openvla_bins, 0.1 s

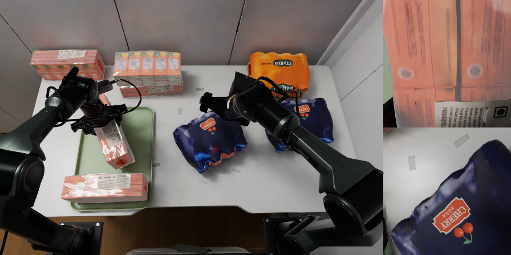R 85 -50 748, -23 2 97, 93 30 22, 100. L -272 -1 797, -4 41 91, 90 -38 21, 69. Camera 862, 2 -40 -92

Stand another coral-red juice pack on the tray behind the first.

128 128 128 128 128 128 255 128 131 127 127 123 115 72
